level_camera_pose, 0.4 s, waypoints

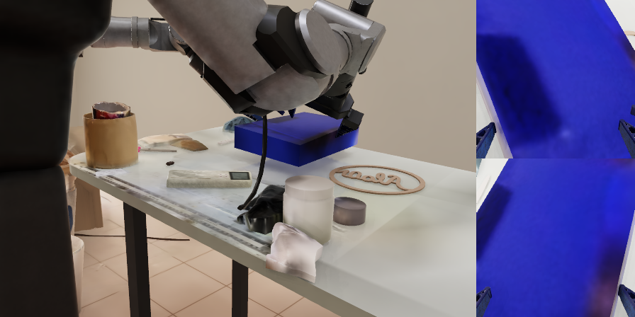R 170 190 970, 0 63 78, 89 36 -29, 103. L 82 190 1051, 77 64 -4, 30 -42 -86, 103. Camera 283, 0 27 96, 100 -1 0
R543547493500563578589536471103 L521547513577564496530458414103

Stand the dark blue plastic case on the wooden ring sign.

R541544494498561579589537473103 L523543510578562493527456414103
